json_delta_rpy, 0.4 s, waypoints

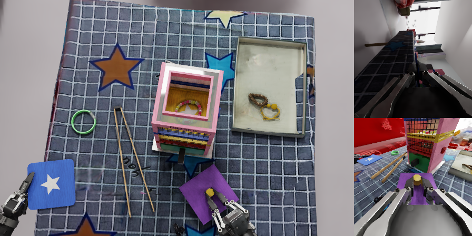R 238 -78 82, 73 55 -41, 59 -81 -2, 20. L 273 414 3, 93 -36 -1, 0 -1 100, 4. Camera 137 3 1155, 27 1 -96, 4 -100 0

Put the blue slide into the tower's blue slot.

{"right": {"position": {"x": 61.8, "y": -64.2, "z": 63.1}, "rotation": {"roll": 1.0, "pitch": -4.8, "yaw": 18.1}, "grip": 0.00}, "left": {"position": {"x": 1.6, "y": 0.8, "z": 0.7}, "rotation": {"roll": 0.0, "pitch": 0.0, "yaw": 0.1}, "grip": 0.00}}
